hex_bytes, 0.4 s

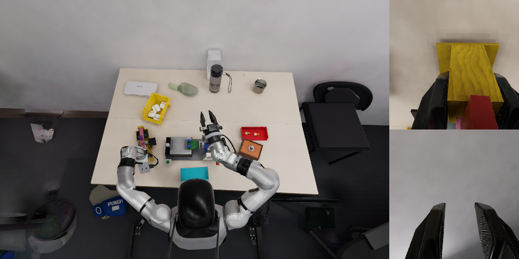R 33 675 379, -26 -5 96, -95 -13 -27, 29. L -282 1019 299, -4 99 15, -97 -1 -24, 32. Camera 1058, -1 91 41, 100 2 0

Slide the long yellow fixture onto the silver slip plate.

800800800800800800A2B8F66085267C07E687CFC1
